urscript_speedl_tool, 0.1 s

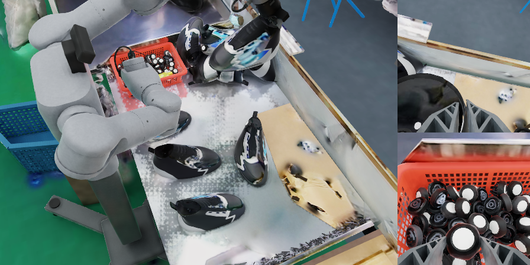R -269 1047 1101, -17 64 75, 96 -7 27, 28. L 257 716 943, 47 87 17, 54 -13 -83, 6. Camera 1146, 0 81 59, 100 0 0

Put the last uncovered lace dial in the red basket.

speedl(in_tool([-0.045, -0.004, 0.040, 0.00, 0.00, 0.03]), a=5) # right
rq_move(255) # right
speedl(in_tool([0.000, 0.000, 0.000, 0.00, 0.00, 0.00]), a=5) # left
rq_move(255) # left
